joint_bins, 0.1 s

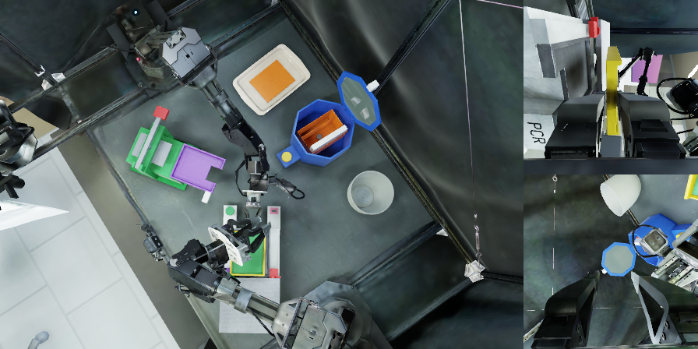R joints 34 15 0 -54 120 -113, -29 -137 280, 93 -12 -36, -22 59 -78, 39. L joints 10 34 10 -121 53 51, -62 -132 144, -57 -82 -10, -5 -9 99, 9. Camera -63 -163 1283, 10 12 -99, 83 -56 1

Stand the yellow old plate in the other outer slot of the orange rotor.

128 128 128 128 128 128 158 133 122 129 141 127 112 0
